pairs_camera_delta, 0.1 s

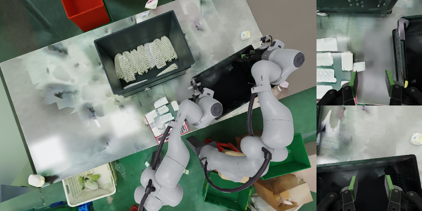R 600 -347 990, -17 -40 90, 91 -42 -2, 55. L 242 -59 1044, -13 -24 96, 90 -43 2, 55. Camera 1355, -1 -6 -100

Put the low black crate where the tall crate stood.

R: position x=+18 y=-3 z=-2 rotation rx=-0.2 ry=-2.2 rz=-1.9 grip=+1 | L: position x=+39 y=-9 z=+14 rotation rx=-0.6 ry=-0.4 rz=-2.5
